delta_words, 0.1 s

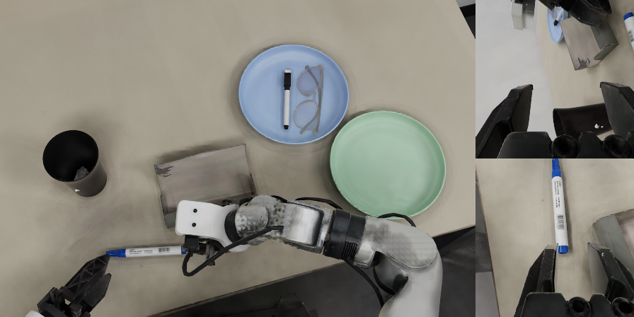R -73 893 197, -70 72 2, 3 0 100, 23. L -178 797 133, 53 32 78, -17 95 -26, 54. Camera 942, 0 94 35, 100 0 0

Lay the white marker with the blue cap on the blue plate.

R left 8 near 3 ccw 2 tipleft 1 open 1 L right 0 tipaway 0 open 1
